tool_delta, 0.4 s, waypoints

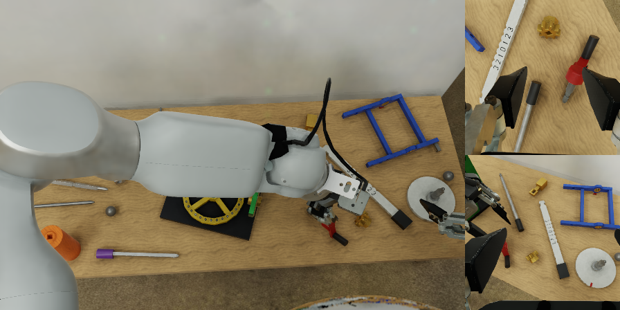R 356 708 256, -33 65 69, 90 -1 44, 98. L 216 870 279, 44 90 5, -41 25 -88, 54. Camera 1214, 0 91 41, 100 0 0

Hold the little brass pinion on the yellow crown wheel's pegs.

R500500500 L519498592503505494501
